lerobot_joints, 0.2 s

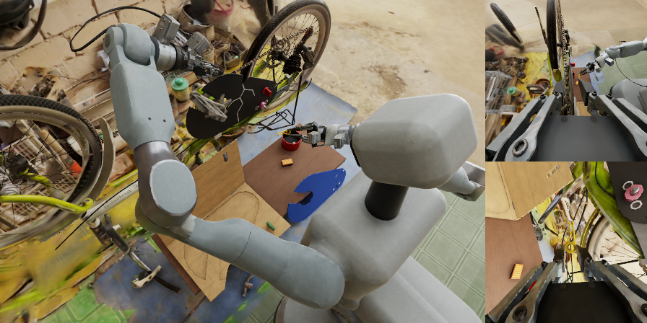R joints -96 45 45 122 -20 2 -25, 453 -263 413, 84 39 -39, 50 -27 82, 22. L joints -63 -63 83 -54 -77 25 81, 569 -7 814, -2 -76 -65, -100 2 0, 26. Camera -18 423 1436, 41 -36 -84, -67 -74 0
{"right_j1.pos": -96.0, "right_j2.pos": 45.1, "right_j3.pos": 45.1, "right_j4.pos": 122.5, "right_j5.pos": -20.1, "right_j6.pos": 1.9, "right_j7.pos": -24.8, "right_grip.pos": 21, "left_j1.pos": -63.2, "left_j2.pos": -62.9, "left_j3.pos": 83.1, "left_j4.pos": -53.8, "left_j5.pos": -77.1, "left_j6.pos": 25.3, "left_j7.pos": 81.3, "left_grip.pos": 26}

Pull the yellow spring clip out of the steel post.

{"right_j1.pos": -94.7, "right_j2.pos": 44.3, "right_j3.pos": 43.2, "right_j4.pos": 122.8, "right_j5.pos": -17.1, "right_j6.pos": -4.2, "right_j7.pos": -29.6, "right_grip.pos": 0, "left_j1.pos": -63.2, "left_j2.pos": -62.9, "left_j3.pos": 83.1, "left_j4.pos": -53.8, "left_j5.pos": -77.1, "left_j6.pos": 25.3, "left_j7.pos": 81.3, "left_grip.pos": 26}
